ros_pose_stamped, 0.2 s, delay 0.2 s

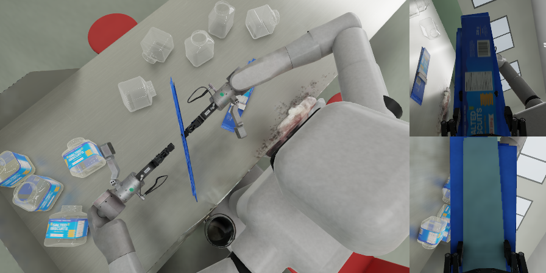R 344 48 244, 3 99 -12, -31 12 94, 60. L 346 117 241, -3 -99 11, -31 12 94, 70. Camera 141 168 959, 20 -21 -96, -72 -70 0
right_pose: {position: {x: 0.3439, y: 0.0476, z: 0.2436}, orientation: {x: -0.109, y: 0.739, z: 0.654, w: 0.115}}
right_gripper: {position: 0.0603}
left_pose: {position: {x: 0.3463, y: 0.1175, z: 0.2408}, orientation: {x: 0.655, y: -0.119, z: 0.107, w: 0.739}}
left_gripper: {position: 0.0700}

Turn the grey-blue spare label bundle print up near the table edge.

right_pose: {position: {x: 0.3433, y: 0.0482, z: 0.2455}, orientation: {x: -0.110, y: 0.738, z: 0.656, w: 0.114}}
right_gripper: {position: 0.0201}
left_pose: {position: {x: 0.3452, y: 0.1134, z: 0.2401}, orientation: {x: 0.655, y: -0.119, z: 0.108, w: 0.738}}
